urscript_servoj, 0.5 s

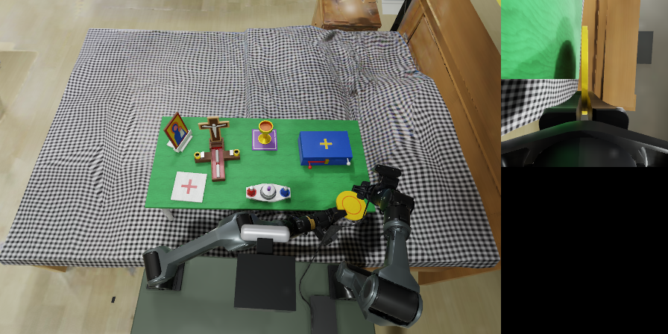R joints -20 67 -41 3 39 -5, 268 -381 459, 51 -15 -85, 28 96 0, 66. L joints -68 157 -99 1 -43 88, 244 -322 302, 35 -92 -15, 5 -14 99, 6. Camera -138 21 1347, 47 1 -88, 5 -100 2
servoj([-0.3410, 1.1665, -0.7149, 0.0586, 0.6845, -0.0952]) # right
rq_move(60) # right
servoj([-1.1902, 2.7393, -1.7262, 0.0228, -0.7488, 1.5354]) # left
rq_move(236) # left

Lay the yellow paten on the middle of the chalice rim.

servoj([-1.1818, 2.3901, -1.3311, -0.3118, -0.8292, 1.7389]) # left
rq_move(255) # left
